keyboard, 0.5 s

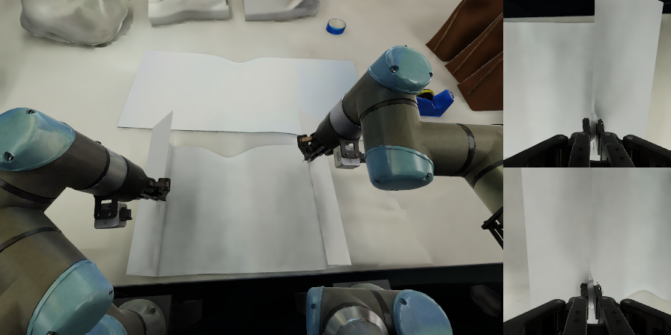R 166 524 311, -18 98 13, -98 -17 -6, 9. L -205 528 197, 16 98 15, -98 17 -6, 9. Camera 743, 2 89 46, 100 -3 0

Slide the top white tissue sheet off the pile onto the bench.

R> a29 f8 s2 j1 x9 L> d28 f7 w2 l1 x9
